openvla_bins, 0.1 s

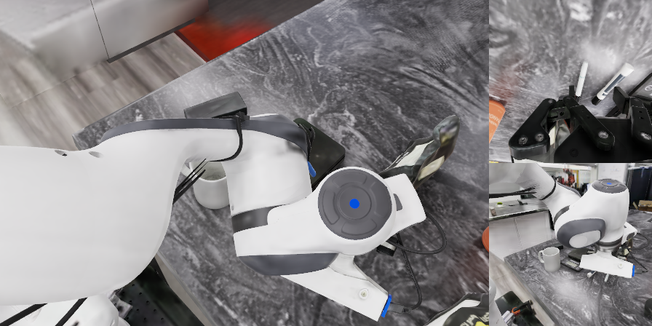R 172 115 786, 19 23 95, -89 -37 27, 59. Camera 779, 0 -57 -82

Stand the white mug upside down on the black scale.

119 120 126 118 119 122 255
